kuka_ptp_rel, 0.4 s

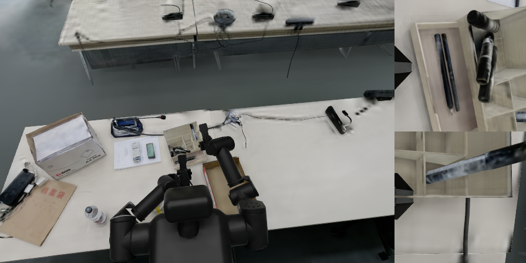R joints -37 -7 20 -78 -33 71 -18, 599 -110 71, 56 13 -82, 22 -97 0, 3. L joints -22 19 -51 -99 72 33 69, 443 20 33, 62 1 -79, 2 -100 0, 0. Camera -149 -23 1366, 54 -4 -84, -9 -100 -1

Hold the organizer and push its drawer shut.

R: GRIP(0.0)
L: PTP_REL {A1 -3.64, A2 -0.97, A3 0.73, A4 5.91, A5 -0.06, A6 0.60, A7 -4.05}
